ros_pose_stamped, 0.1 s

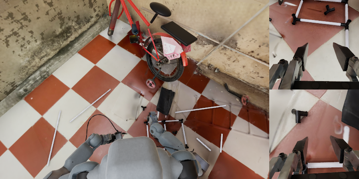R 427 -179 80, 61 -2 -80, -4 -100 -1, 44. L 241 59 159, 10 -75 -66, -99 -12 -1, 47. Camera 38 -12 1492, 43 -3 -90, -11 -99 -2
right_pose: {position: {x: 0.4271, y: -0.1790, z: 0.0799}, orientation: {x: 0.947, y: -0.021, z: 0.320, w: 0.003}}
right_gripper: {position: 0.0436}
left_pose: {position: {x: 0.2409, y: 0.0586, z: 0.1586}, orientation: {x: 0.679, y: -0.606, z: 0.314, w: 0.271}}
left_gripper: {position: 0.0472}

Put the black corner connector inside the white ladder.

right_pose: {position: {x: 0.4610, y: -0.1446, z: 0.0765}, orientation: {x: 0.946, y: 0.001, z: 0.323, w: -0.002}}
right_gripper: {position: 0.0445}
left_pose: {position: {x: 0.2431, y: 0.1106, z: 0.1707}, orientation: {x: 0.691, y: -0.582, z: 0.329, w: 0.274}}
left_gripper: {position: 0.0484}
